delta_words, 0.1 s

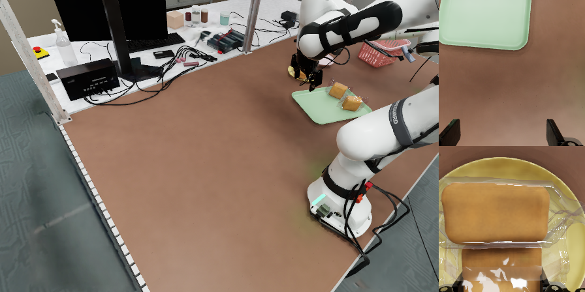R 571 738 1287, 5 100 3, 79 -3 -62, 69. L 386 514 812, 28 95 14, 43 0 -91, 89. Camera 767, 7 75 66, 100 -10 0

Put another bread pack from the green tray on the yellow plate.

R left 6 up 1 near 1 tipleft 2 open 1 L right 0 tipaway 0
